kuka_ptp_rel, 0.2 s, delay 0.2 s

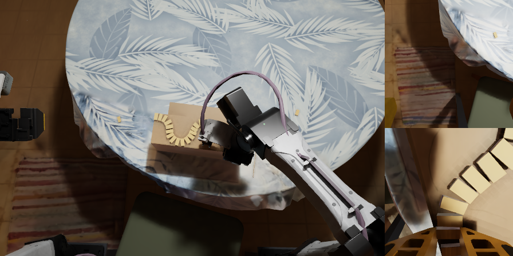R joints 33 92 78 -65 -1 -40, 274 -128 157, 16 13 -98, 95 -29 12, 17. L joints 13 78 97 -84 5 12, 276 358 308, 45 1 -90, 0 -100 -2, 94. Camera 30 -31 910, 37 1 -93, 2 -100 0

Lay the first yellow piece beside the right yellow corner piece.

R: PTP_REL {A1 -0.26, A2 -0.94, A3 0.10, A4 -0.17, A5 -0.18, A6 -0.12}
R: GRIP(32.1)
